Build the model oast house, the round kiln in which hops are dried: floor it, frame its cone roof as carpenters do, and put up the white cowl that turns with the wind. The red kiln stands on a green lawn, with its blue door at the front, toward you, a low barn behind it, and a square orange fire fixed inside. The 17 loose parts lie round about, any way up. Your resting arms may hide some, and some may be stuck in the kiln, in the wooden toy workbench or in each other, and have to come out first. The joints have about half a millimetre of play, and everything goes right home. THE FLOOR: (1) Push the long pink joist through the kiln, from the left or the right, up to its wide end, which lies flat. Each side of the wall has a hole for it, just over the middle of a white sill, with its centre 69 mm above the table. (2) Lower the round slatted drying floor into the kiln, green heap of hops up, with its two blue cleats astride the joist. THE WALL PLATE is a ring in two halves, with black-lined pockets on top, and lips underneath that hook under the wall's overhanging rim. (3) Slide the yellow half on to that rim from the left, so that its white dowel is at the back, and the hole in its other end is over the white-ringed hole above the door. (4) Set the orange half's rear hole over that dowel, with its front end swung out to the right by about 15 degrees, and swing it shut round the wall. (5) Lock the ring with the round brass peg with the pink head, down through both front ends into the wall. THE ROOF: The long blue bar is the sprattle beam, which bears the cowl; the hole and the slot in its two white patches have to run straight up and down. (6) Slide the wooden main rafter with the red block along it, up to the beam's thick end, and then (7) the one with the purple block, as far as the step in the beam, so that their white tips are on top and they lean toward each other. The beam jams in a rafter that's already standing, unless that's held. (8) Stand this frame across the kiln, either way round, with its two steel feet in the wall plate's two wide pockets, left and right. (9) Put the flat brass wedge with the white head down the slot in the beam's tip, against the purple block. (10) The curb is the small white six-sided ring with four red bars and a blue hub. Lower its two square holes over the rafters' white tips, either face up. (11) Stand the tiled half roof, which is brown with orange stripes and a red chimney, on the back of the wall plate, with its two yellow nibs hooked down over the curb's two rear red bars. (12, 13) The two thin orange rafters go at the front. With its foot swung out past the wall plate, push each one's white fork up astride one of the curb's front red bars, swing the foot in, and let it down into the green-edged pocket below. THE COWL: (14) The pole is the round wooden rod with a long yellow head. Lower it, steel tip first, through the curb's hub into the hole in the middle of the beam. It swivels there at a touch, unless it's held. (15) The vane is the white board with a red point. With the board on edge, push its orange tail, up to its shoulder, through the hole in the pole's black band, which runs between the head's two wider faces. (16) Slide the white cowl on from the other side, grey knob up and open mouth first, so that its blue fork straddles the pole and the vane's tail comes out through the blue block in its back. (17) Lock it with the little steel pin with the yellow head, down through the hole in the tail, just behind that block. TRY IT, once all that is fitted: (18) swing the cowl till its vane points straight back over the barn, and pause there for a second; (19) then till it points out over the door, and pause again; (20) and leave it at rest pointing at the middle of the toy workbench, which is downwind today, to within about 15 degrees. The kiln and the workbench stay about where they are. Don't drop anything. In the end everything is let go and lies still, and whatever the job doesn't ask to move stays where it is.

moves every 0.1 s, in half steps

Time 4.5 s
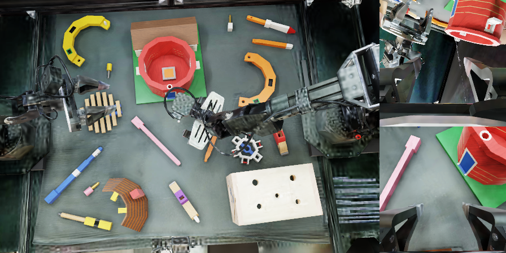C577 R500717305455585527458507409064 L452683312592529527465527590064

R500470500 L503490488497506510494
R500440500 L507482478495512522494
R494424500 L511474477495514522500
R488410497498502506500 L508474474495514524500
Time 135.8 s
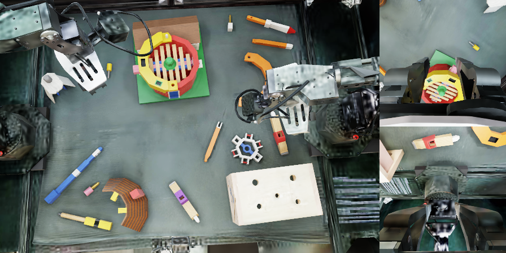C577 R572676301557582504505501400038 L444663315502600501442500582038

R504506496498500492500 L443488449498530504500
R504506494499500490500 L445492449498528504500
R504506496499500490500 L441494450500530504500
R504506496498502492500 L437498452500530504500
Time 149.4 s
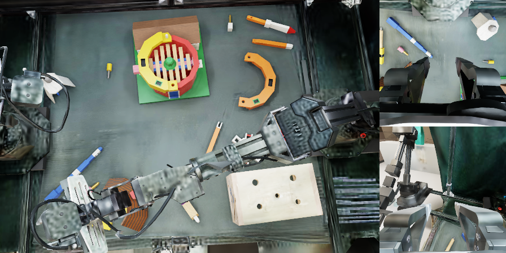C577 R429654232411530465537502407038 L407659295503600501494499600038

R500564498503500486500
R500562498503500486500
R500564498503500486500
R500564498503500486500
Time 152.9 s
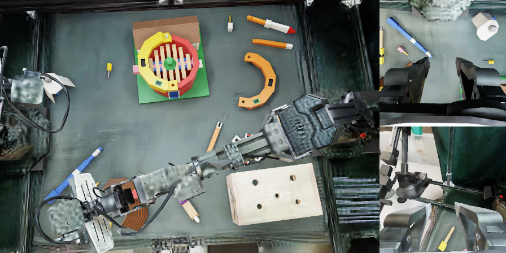C577 R431662234414539467536500407038 L407659295503600501495499600038

R553502623496522470500
R570504640496526468500
R590516646496528464500
R606524640496528462500
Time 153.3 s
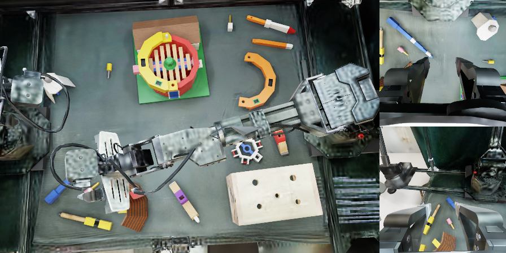C577 R445660258419555478520490402038 L407659295503600501495499600038

R619532629496528462500
R619536617494526466500
R610540599496522470500
R590538575498518474500
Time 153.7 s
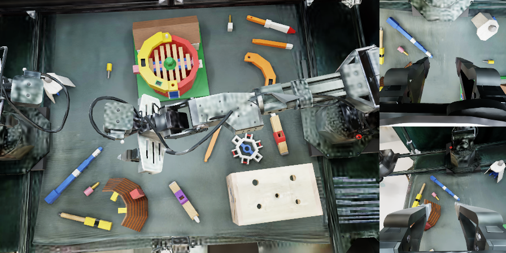C577 R464662277427567487504485401038 L407659295503600501495499600038

R561536550497512480500
R533530524499506488500
R513528511500504492500
R506526506500502494500
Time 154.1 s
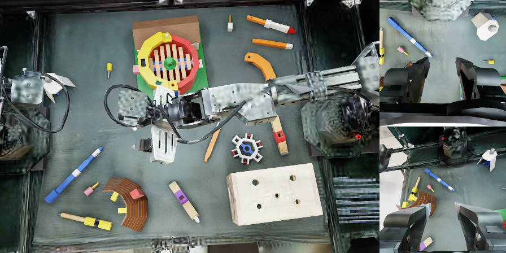C577 R469664281430570489499484401038 L407659295503600501495499600038

R502524504
R502522504
R502524504
R502524504
R502522504
R502522504
R500520504
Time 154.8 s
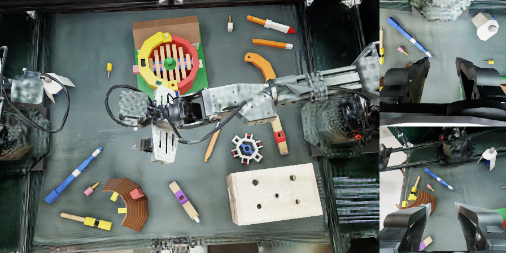C577 R470664281430571489499484401038 L407659295503600501495499600038

R500518504
R500518504
R500518504
R500518504
R500518504
R500518504
R498516504
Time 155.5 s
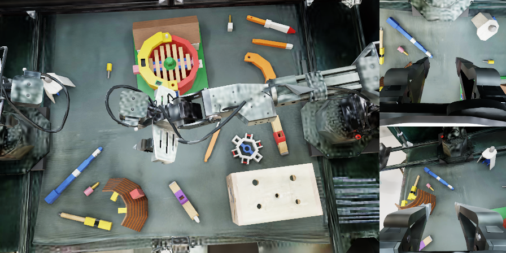C577 R470665281430571490499484401038 L407659295503600501495499600038

R498512502
R498512502
R498512502
R498512502
R498512502
R498512502
R498512502
R498512502
R498510502
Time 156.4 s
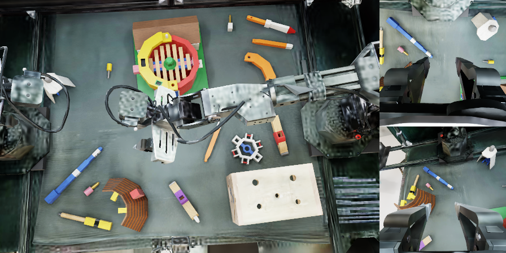C577 R470666281431572490498484401038 L407659295503600501495499600038

R500506502
hold
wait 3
R511512525500506494500
R523520551501512490500
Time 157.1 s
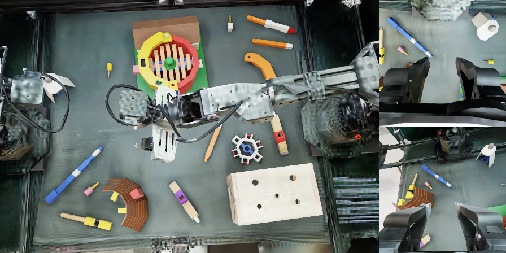C577 R471668283433573491496484401038 L407659295503600501495499600038

R528520574499518488500
R535514578497520488505
R540506574497520490505
R540504570497520490500
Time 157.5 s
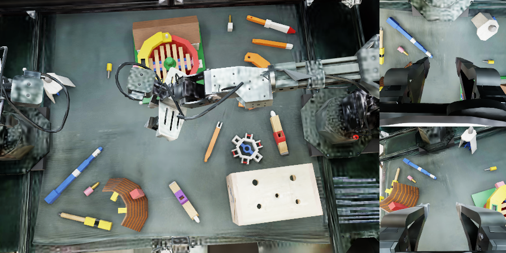C577 R476673297439579498484485402043 L407659295503600501495499600038

R544502567499520490500
R548504567497520490500
R550504565497520490500
R552504565497520490500
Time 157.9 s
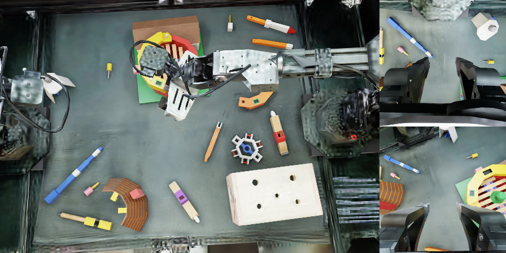C577 R484676309445584503472485405043 L407659295503600501495499600038

R554504563497520490500
R554504561497520490500
R559504560497522490506
R563506556495522488506
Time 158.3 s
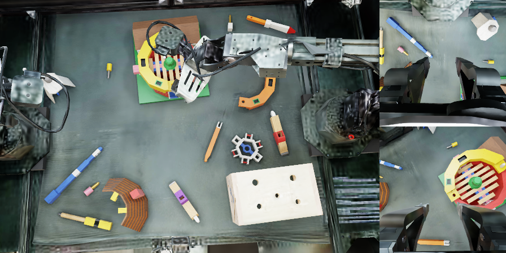C577 R494679320453588508459486410046 L407659295503600501495499600038

R563506554495522488500
R565508550495522488500
R569510548495522488500
R569512546495522488500
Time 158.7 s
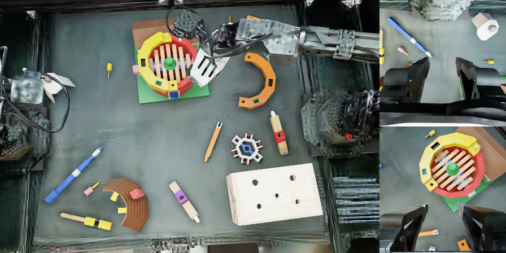C577 R505681329461592510447487416048 L407659295503600501495499600038

R572512542495522488500
R574512540493524488500
R572512538493524488500
R574514536493524488506
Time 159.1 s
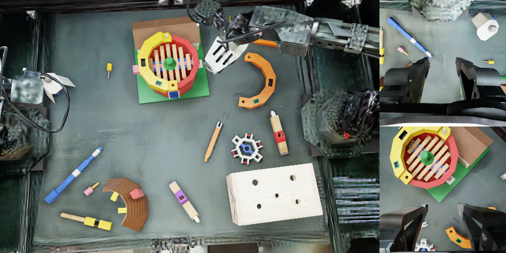C577 R518684336470595511435489425049 L407659295503600501495499600038

R578518531493524486506
R576518529493524488500
R577520523493524488500
R579524521493524486500
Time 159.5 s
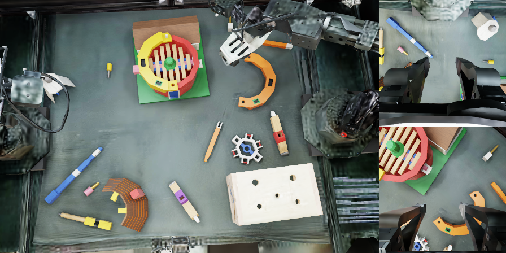C577 R531688341480597511424491435054 L407659295503600501495499600038

R579526517491524485500
R579528515491524485500
R582532511491526487500
R578532507491524487500
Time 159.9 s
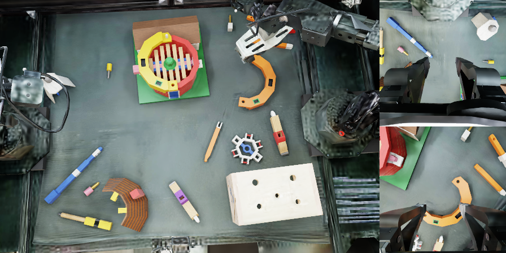C577 R544693344489599508415494447054 L407659295503600501495499600038

R576534500489524487500
R576538496489524485500
R572538494489524487500
R550526495492516492500
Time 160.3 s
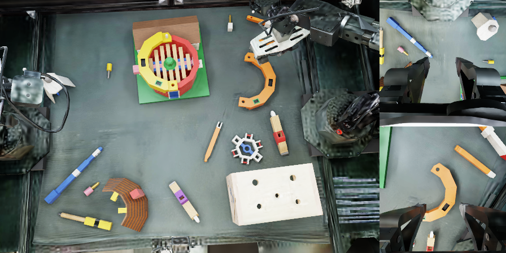C577 R557699344497600502409498460054 L407659295503600501495499600038

R534528496496512494500
R524532495496508496500
R522534495496508496500
R518530497496506496500
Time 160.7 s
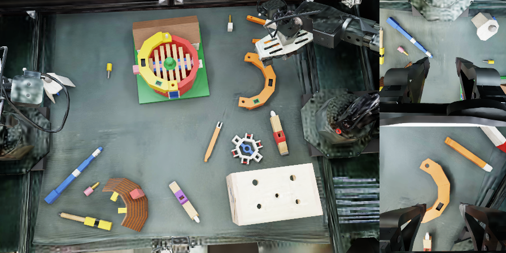C577 R561703343498600501407499464054 L407659295503600501495499600038

R512528497
R506526496
R506526496
R504524498
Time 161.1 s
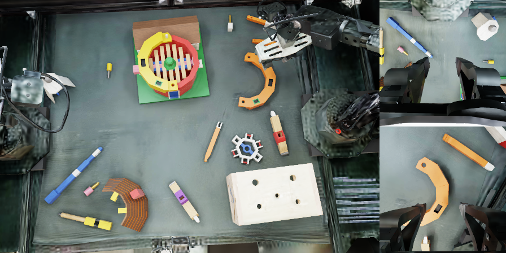C577 R561707343498600501406499465054 L407659295503600501495499600038

R504524498
R504524496
R504520496
R504516496
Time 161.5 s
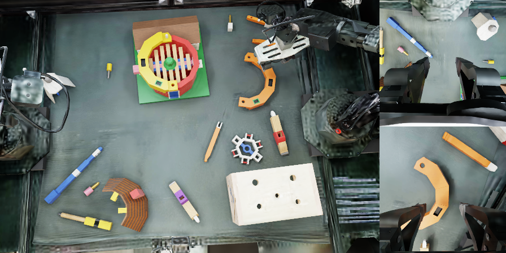C577 R561709343498600501406499465054 L407659295503600501495499600038

R504510496
R504508496
R504508496
R504506496
R504506496
R504508496
R504506496
R504506496
R504506496
R504506496
R504506496
R504506496
R504506496
R504506496
R504506496
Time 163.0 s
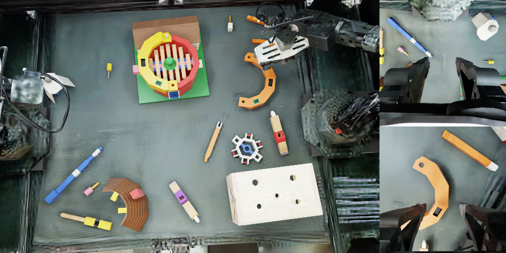C577 R562710343499600500406499465054 L407659295503600501495499600038

R502504496
hold
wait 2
R500516500
R500530502
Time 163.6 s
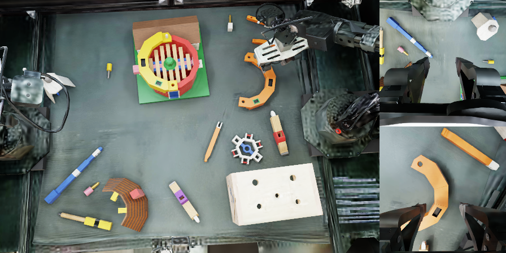C577 R562712343500600500406500465054 L407659295503600501495499600038

R498534502
R498530502
R498526502
R500516500
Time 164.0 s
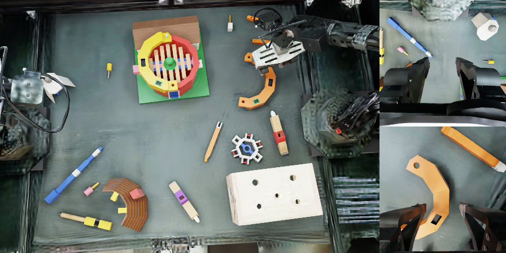C577 R562717343500600500406500465054 L407659295503600501495499600038

R500514500
R500514500
R500516502
R498518502
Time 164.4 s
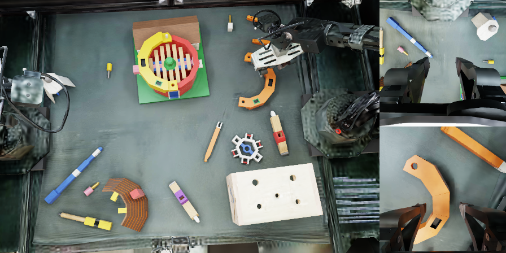C577 R562719343500600500406500465054 L407659295503600501495499600038

R498516502
R500510500
R500504498
hold
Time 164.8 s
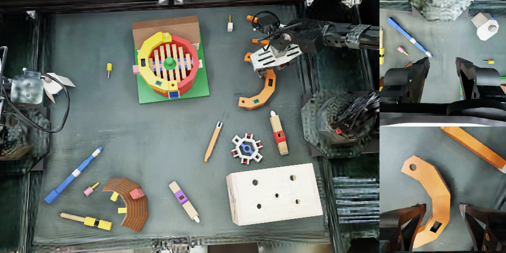C577 R561721343500600500406500465054 L407659295503600501495499600038

hold
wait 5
R500500500502500500460
R500500500502500500460
R500500502502500500460
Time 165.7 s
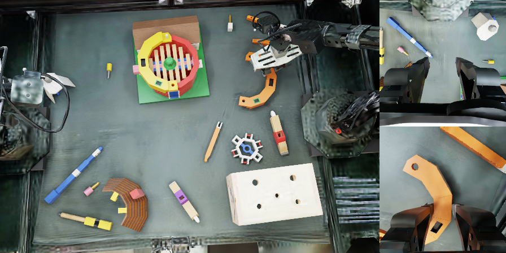C577 R562721343500600500406500466028 L407659295503600501495499600038

R500498500500500500474
R500498500500500500474
R500498500500500500474
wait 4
R500480502
R500464502
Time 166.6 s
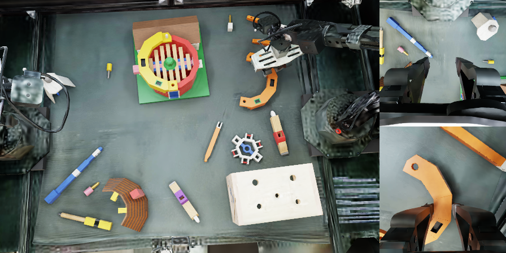C577 R562720343501600499406501466028 L407659295503600501495499600038

R496442504
R492430508
R465426522504492504490
R440424537504486504490
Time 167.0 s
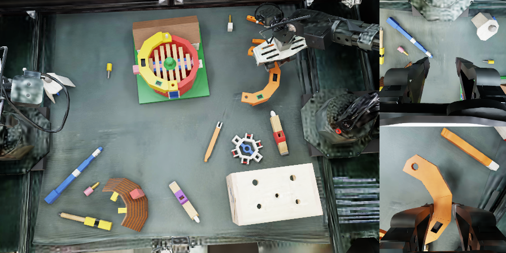C577 R560709344501600499407500464028 L407659295503600501495499600038

R425438542504482504490
R421452541502480502490
R422460539502480502490
R420462537502480502490
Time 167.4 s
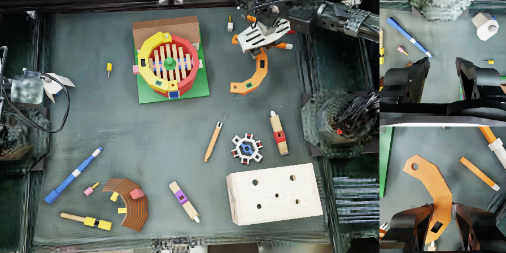C577 R548701350500600500411500454028 L407659295503600501495499600038

R420460535502480502490
R418460533502480502490
R416460529502480502490
R416462527502480502490
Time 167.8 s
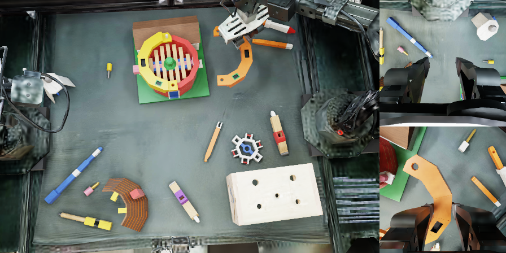C577 R535696355501600499417500444028 L407659295503600501495499600038

R416460527504480504490
R414462523504478504490
R411460519504478504490
R411460515504478504490
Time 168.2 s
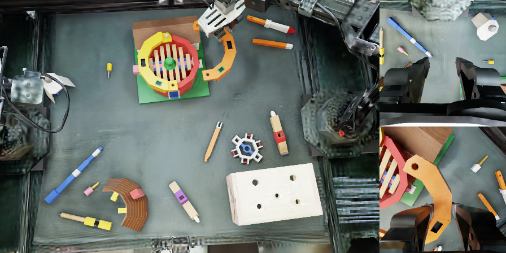C577 R524692358501600500424500435028 L407659295503600501495499600038

R411460513504476504490
R411462509502476504490
R418464505502476504490
R440470504502484504490
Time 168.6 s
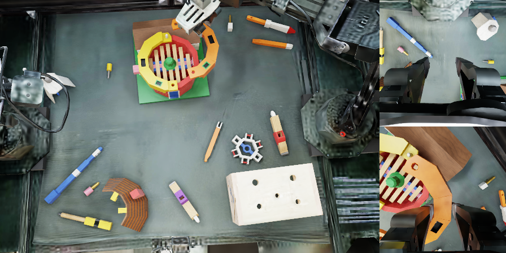C577 R508687359501600500435500424028 L407659295503600501495499600038

R458488502502490504490
R470504502504492504490
R478514503502494504490
R484516503502496504490
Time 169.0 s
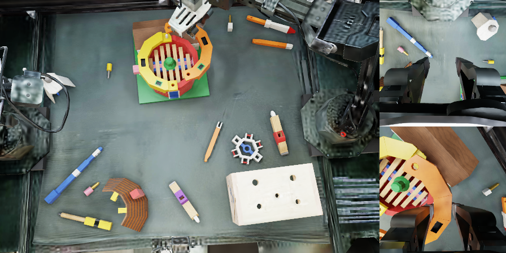C577 R505690359501600499438500422028 L407659295503600501495499600038

R488514503
R492508502
R496508500
R496508500
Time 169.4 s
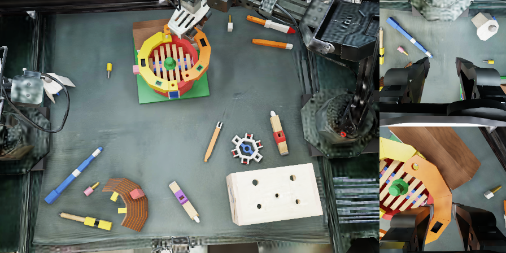C577 R504693359501600500438500422028 L407659295503600501495499600038

R496510500
R494510502
R494510502
R496506500
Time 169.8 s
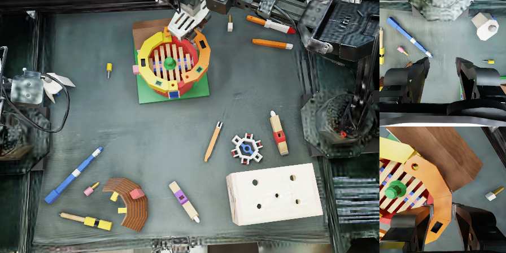C577 R504695359501600500438500422028 L407659295503600501495499600038

hold
R496494500
R494492500
R494492500
R494492500
R494492500
R496492502
R496492502
R496492502
R496492502
R496492502
R496492502
R496492502
R496492502
R496492502
R498492502
R498492502
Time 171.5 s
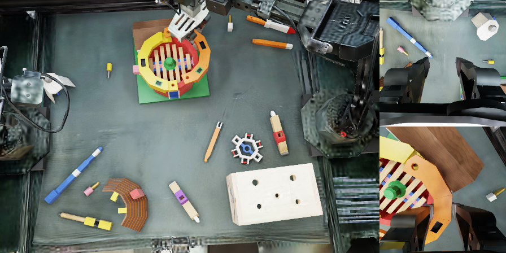C577 R504696359501600500438500421028 L407659295503600501495499600038

R494492500
R492490500
R492490500
R494494498
R496496500
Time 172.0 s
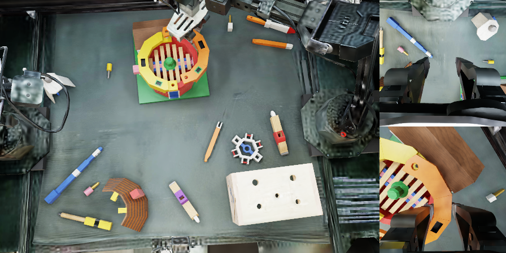C577 R503695359500600500439500421028 L407659295503600501495499600038

hold
hold
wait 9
R502506500500498500490
R502512498
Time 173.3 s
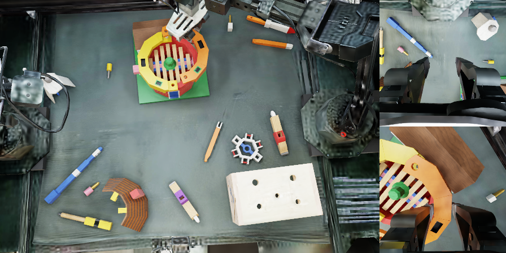C577 R502695359499600501439500421028 L407659295503600501495499600038

R504514498
R506518496
R506518496
R506518496
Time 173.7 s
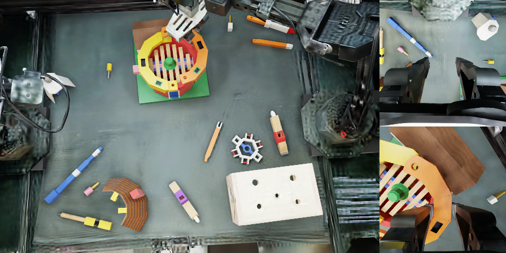C577 R502696359499600501439500421028 L407659295503600501495499600038

R506520496
R506520496
R508522496
R506524496
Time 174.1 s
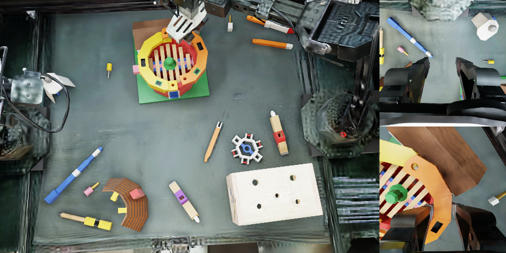C577 R502698359498600501439500421028 L407659295503600501495499600038

R508526496
R508528496
R508524494
R508520494
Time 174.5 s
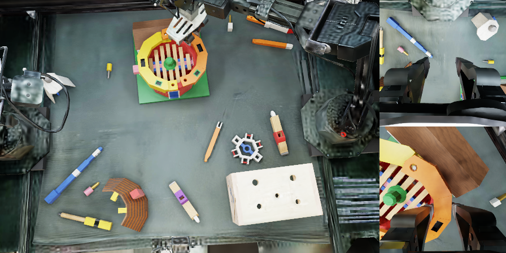C577 R502699359498600501439500421028 L407659295503600501495499600038

R508516496
R508516496
R508516496
R508516496
R508516496
R506512496
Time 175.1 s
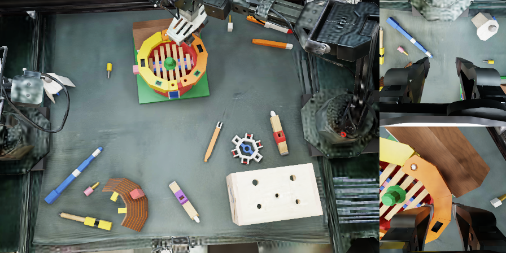C577 R502700359498600501439499421028 L407659295503600501495499600038

R506510496
R508510498
R506510496
R506510496
R506510496
R506510496
R506510496
R506508498
R504506498
R502504498
R504504500
hold
hold
R502504500
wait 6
R500502494502508498490
